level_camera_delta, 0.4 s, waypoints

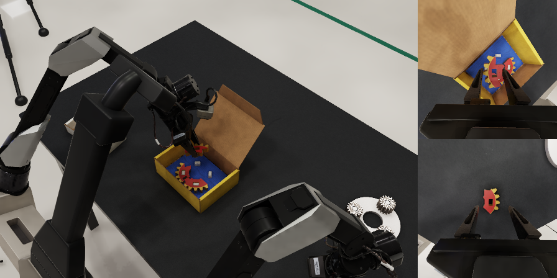R 272 911 381, -1 95 31, 100 0 4, 66. L -35 872 716, 50 85 -17, -3 -18 -98, 39. Camera 964, 0 76 65, 100 0 0

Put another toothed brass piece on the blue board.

R501502499500500500499 L502526501523509512475
